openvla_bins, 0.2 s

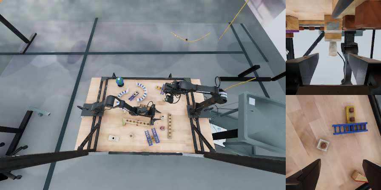R 235 -20 945, -11 5 99, 42 -90 9, 54. L 154 191 979, 97 20 15, 12 -90 41, 54. Camera 1046, 0 -41 -91

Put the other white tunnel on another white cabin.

136 109 139 120 145 131 177 128 128 127 128 128 128 174
